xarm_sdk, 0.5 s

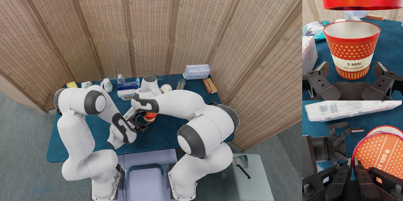R 363 -2 185, -14 11 -98, 70 -70 -18, 4. L 377 4 58, 71 -62 -34, -66 -75 -1, 85. Camera -160 -35 1172, 54 -1 -84, -1 -100 1
right.set_servo_cartesian([362.9, -2.2, 184.5, -169.9, 0.9, 45.1])
right.set_gripper_position(41)
left.set_servo_cartesian([377.5, 4.2, 58.2, -178.1, -70.1, -43.3])
left.set_gripper_position(850)

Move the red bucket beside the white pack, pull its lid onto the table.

right.set_servo_cartesian([333.5, -4.7, 184.9, -172.5, 1.2, 37.8])
right.set_gripper_position(2)
left.set_servo_cartesian([367.1, 52.8, 118.1, -174.4, -63.4, -55.1])
